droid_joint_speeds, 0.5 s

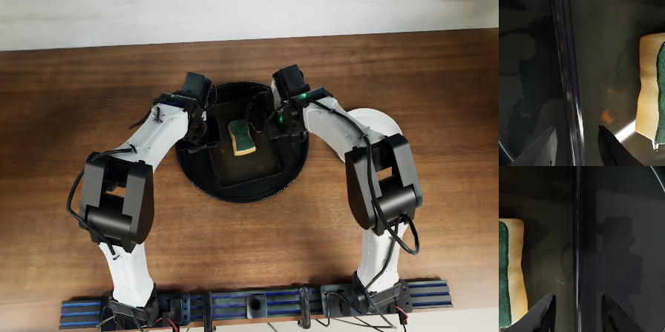R joints 19 118 84 -36 -7 11, 432 -75 56, 27 22 -94, 18 -97 -18, 30. L joints -18 116 84 -47 6 -26, 398 102 58, 14 -16 -98, 13 -98 17, 29. Camera -4 13 929, 36 -2 -93, -5 -100 0

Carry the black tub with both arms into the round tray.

[-0.01, -0.14, 0.08, -0.22, 0.00, -0.01, 0.68, 0.00, -0.11, 0.14, -0.25, 0.00, 0.01, 0.68]
